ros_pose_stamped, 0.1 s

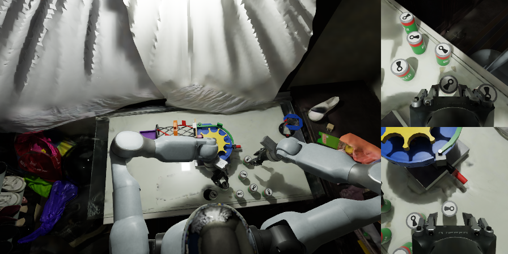R 393 -305 91, 23 25 -94, 72 -69 -1, 53. L 275 -149 52, -35 -35 -87, -71 71 0, 40. Camera 14 46 1230, 46 -3 -89, -8 -100 0
right_pose: {position: {x: 0.3934, y: -0.3050, z: 0.0912}, orientation: {x: -0.907, y: -0.385, z: -0.158, w: 0.070}}
right_gripper: {position: 0.0529}
left_pose: {position: {x: 0.2750, y: -0.1487, z: 0.0524}, orientation: {x: 0.369, y: -0.893, z: 0.099, w: 0.236}}
left_gripper: {position: 0.0397}

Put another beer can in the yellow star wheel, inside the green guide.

right_pose: {position: {x: 0.3934, y: -0.3048, z: 0.0914}, orientation: {x: -0.907, y: -0.385, z: -0.159, w: 0.070}}
right_gripper: {position: 0.0532}
left_pose: {position: {x: 0.2772, y: -0.1484, z: 0.0813}, orientation: {x: 0.370, y: -0.893, z: 0.097, w: 0.236}}
left_gripper: {position: 0.0000}
